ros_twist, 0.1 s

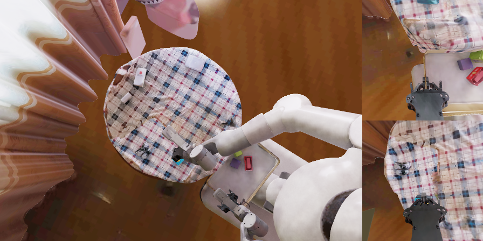R 435 73 55, 42 12 -90, -13 -97 -18, 0. L 145 136 -23, 46 -4 -89, -10 -100 0, 3. Camera 397 72 1423, 6 -9 -99, -85 -53 -1

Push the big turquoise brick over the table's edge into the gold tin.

right_twist: {linear: {x: 0.025, y: 0.015, z: 0.003}, angular: {x: 0.00, y: -0.02, z: -0.03}}
right_gripper: {position: 0.000}
left_twist: {linear: {x: 0.000, y: 0.000, z: 0.000}, angular: {x: 0.00, y: 0.00, z: 0.00}}
left_gripper: {position: 0.000}
